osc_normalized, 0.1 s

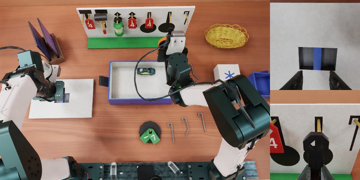R 480 -100 144, 99 1 -13, 1 -100 -1, 13. L 286 332 69, 14 4 -99, 2 -100 -4, 33. Camera 56 26 795, 32 1 -95, -1 -100 -1

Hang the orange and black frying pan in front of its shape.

[0.040, 0.001, -0.018, 0.000, 0.000, 0.000, 1.00, 0.000, 0.000, 0.000, 0.000, 0.000, 0.000, 0.33]
